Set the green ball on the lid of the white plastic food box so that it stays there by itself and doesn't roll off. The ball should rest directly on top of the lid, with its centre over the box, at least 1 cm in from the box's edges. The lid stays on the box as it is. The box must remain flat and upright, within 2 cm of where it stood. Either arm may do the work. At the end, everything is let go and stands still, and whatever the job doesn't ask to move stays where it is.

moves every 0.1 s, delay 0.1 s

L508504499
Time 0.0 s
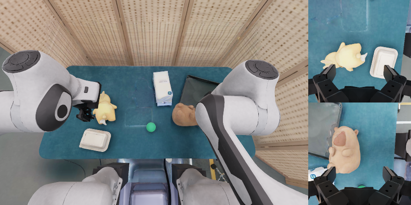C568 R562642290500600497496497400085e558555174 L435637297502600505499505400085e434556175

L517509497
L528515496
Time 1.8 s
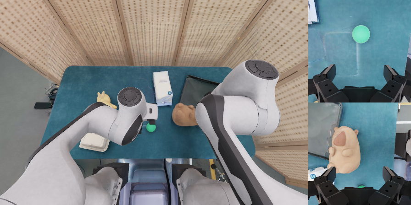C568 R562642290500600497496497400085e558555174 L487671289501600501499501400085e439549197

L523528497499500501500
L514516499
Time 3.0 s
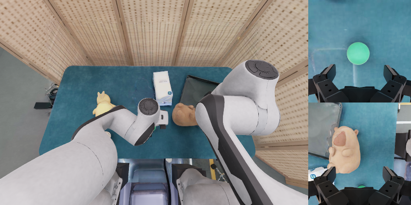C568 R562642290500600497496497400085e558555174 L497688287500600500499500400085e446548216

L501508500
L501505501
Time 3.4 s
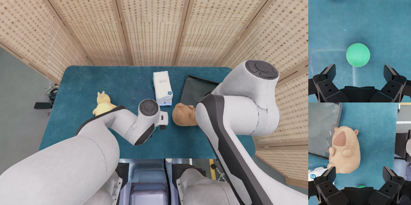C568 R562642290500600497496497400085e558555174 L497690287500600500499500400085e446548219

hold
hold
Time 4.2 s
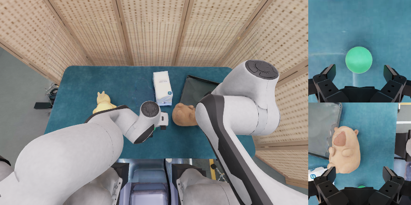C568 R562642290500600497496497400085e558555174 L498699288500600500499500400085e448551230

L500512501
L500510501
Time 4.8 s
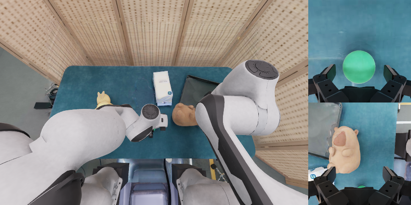C568 R562642290500600497496497400085e558555174 L498706288500600500499500400085e449553239

L500506501499499500500
L500508500
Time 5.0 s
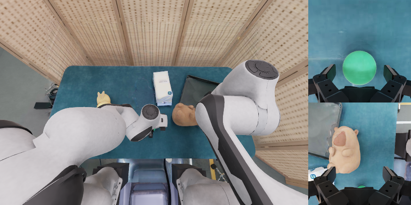C568 R562642290500600497496497400085e558555174 L498707288500600500499500400085e449554241

L500507501
L500504501501500500460
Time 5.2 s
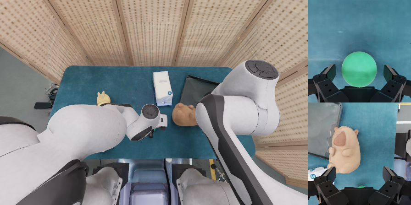C568 R562642290500600497496497400085e558555174 L498708288500600499500499400085e449555242

L500501500501500500460
L500501500500500500460
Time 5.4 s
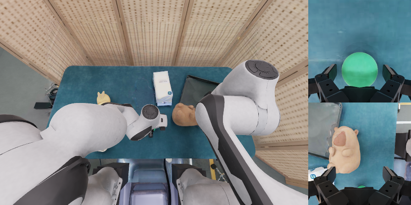C568 R562642290500600497496497400085e558555174 L499709288500600500500500400071e449555243

L499501500500500500460
L500500500500500500460
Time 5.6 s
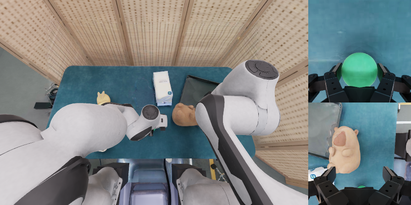C568 R562642290500600497496497400085e558555174 L498709288500600500500500400052e449555243

L500500500500500500460
L500500500500500500460
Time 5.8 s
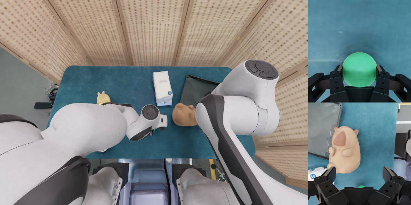C568 R562642290500600497496497400085e558555174 L499709288500600500500500400049e449555243

L500500500500500500460
L496491499500500500460
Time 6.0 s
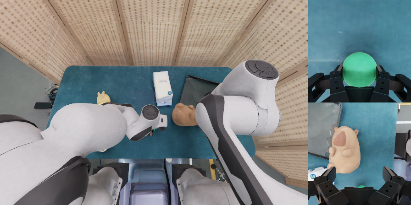C568 R562642290500600497496497400085e558555174 L498709288500600500500500400049e449555243

L492483498
L473473494
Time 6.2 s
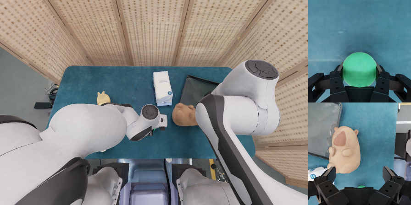C568 R562642290500600497496497400085e558555174 L497706288501600500500500400049e448553239

L458470489
L455477488
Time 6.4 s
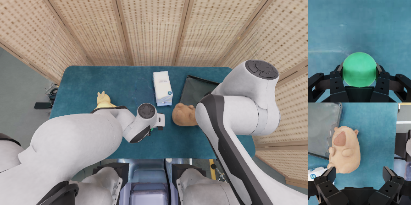C568 R562642290500600497496497400085e558555174 L489700287500600500500500400049e447550228

L463484489
L470490491
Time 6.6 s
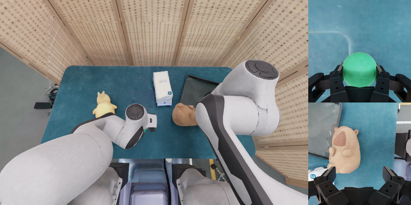C568 R562642290500600497496497400085e558555174 L482697284500600500500500400049e445548218

L480494495
L478493494
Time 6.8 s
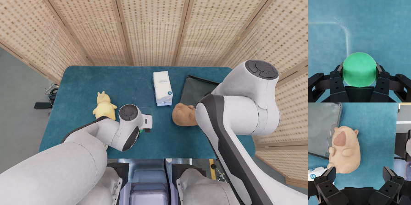C568 R562642290500600497496497400085e558555174 L476695283500600500500500400049e444548213

L475493492
L463491491
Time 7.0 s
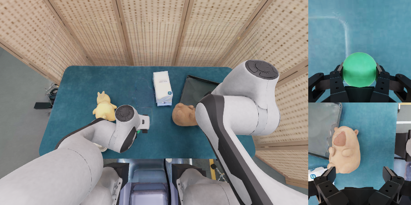C568 R562642290500600497496497400085e558555174 L472694282500600500500500400049e442548208

L475494494
L479495494
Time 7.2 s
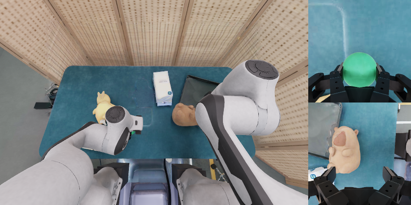C568 R562642290500600497496497400085e558555174 L465692281500600500500500400049e441548204

L474495494
L467493493
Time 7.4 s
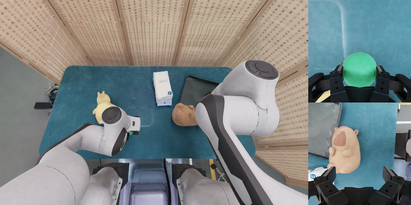C568 R562642290500600497496497400085e558555174 L461692280500600499500499400049e441549199

L476495494
L492499496
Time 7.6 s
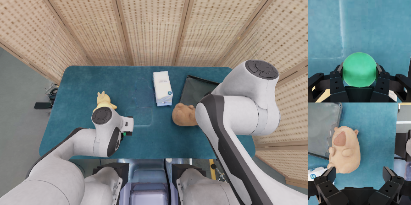C568 R562642290500600497496497400085e558555174 L455690279500600500500500400049e448551193

L485498494e563529467
L471496493
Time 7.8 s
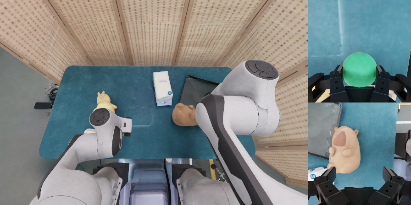C568 R562642290500600497496497400085e558555174 L454690278500600500500500400049e460557186

L475497495
L492499497
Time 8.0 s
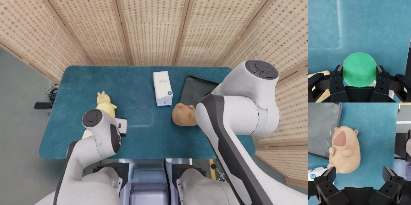C568 R562642290500600497496497400085e558555174 L446689276499600500500500400049e472564180

L507501500
Le493493504
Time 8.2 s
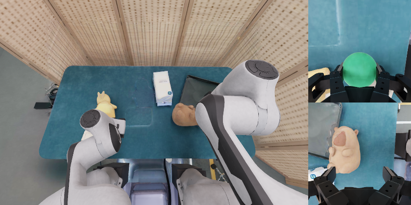C568 R562642290500600497496497400085e558555174 L449689277501600500499500400049e476567178

L496500500e499498503
Le498498502
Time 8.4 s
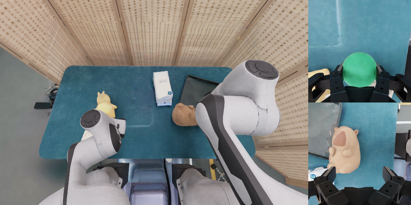C568 R562642290500600497496497400085e558555174 L448689277500600500500500400049e475566179

hold
hold
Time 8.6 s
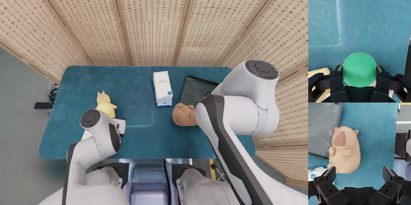C568 R562642290500600497496497400085e558555174 L448689277500600500500500400049e475566179

hold
L490500498498500500490
L481498497
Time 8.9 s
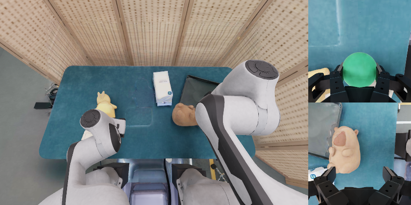C568 R562642290500600497496497400085e558555174 L446689276500600499500499400049e476566180

L470497495496500500490e518505514
L466496494495501500490e515501520
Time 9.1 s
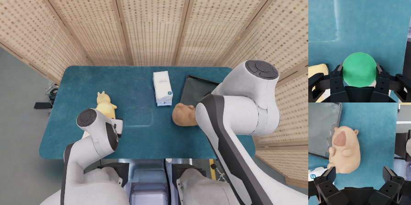C568 R562642290500600497496497400085e558555174 L441689275500600497500497400049e478567182

L467498493494501499490e502490527
L466499493495500498490
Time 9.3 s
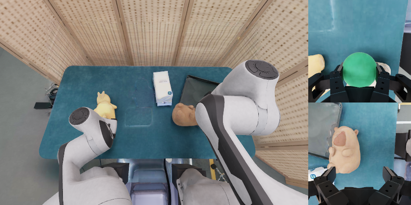C568 R562642290500600497496497400085e558555174 L434689273500600493499493400049e480567186

L464500493495500500490
L467500493495500500490
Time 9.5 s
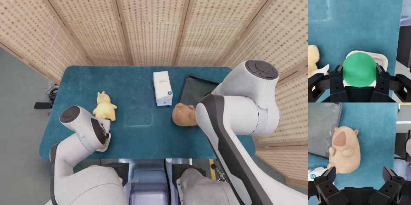C568 R562642290500600497496497400085e558555174 L426689272500599489500489401049e481565192

L482500497497500499490
L484500498498500499490
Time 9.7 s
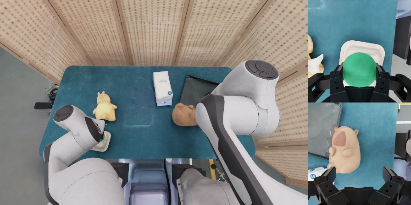C568 R562642290500600497496497400085e558555174 L421689271501599487500487401049e480563197

L485502496498501500490
L481503494497500500490
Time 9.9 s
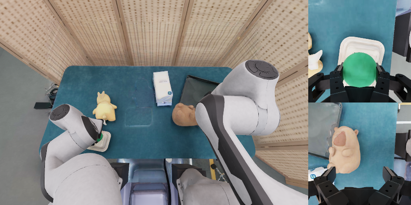C568 R562642290500600497496497400085e558555174 L419689270500599485499485401049e479562201

L483503496
L488501499498500500490e501499516
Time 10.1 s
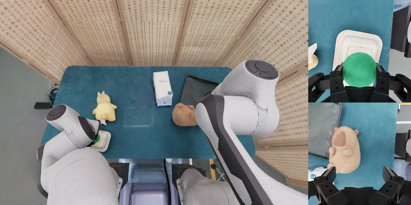C568 R562642290500600497496497400085e558555174 L415690268501599483500483401049e479561204

L492500499e504502510
L494501499
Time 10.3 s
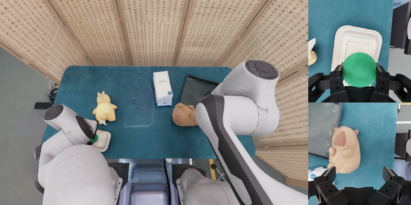C568 R562642290500600497496497400085e558555174 L413690268500598482500482402049e478560206

L494500499
L493501498499500500490
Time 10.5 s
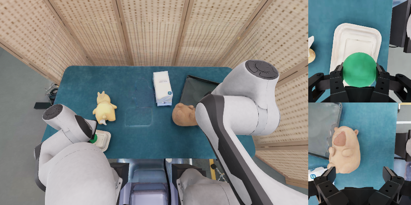C568 R562642290500600497496497400085e558555174 L412690268500598482500482402049e479561208

L492502498
L492502499498501500490
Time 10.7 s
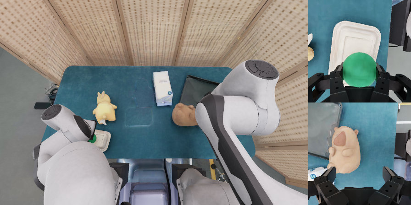C568 R562642290500600497496497400085e558555174 L411691267500598481500481402049e478560209

L495501500
hold
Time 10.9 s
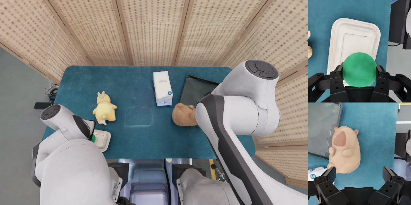C568 R562642290500600497496497400085e558555174 L410691267500598480499480402049e477559211

hold
hold
